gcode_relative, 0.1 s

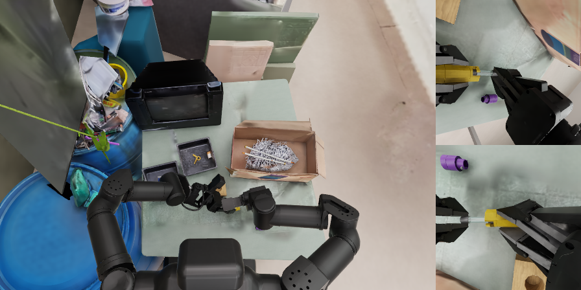R 320 -167 54, 5 -2 -100, 97 25 4, 11. L 302 -88 46, -16 -81 -56, -84 -19 52, 26. Camera 76 -7 1314, 38 -1 -92, 2 -100 2

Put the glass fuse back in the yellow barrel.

T1 G91 G1 X-0.8 Y3.2 Z0.1 A0.1 B0.0 C0.2 S0.0
T2 G91 G1 X0.0 Y-0.3 Z0.3 A0.0 B0.0 C0.0 S0.0
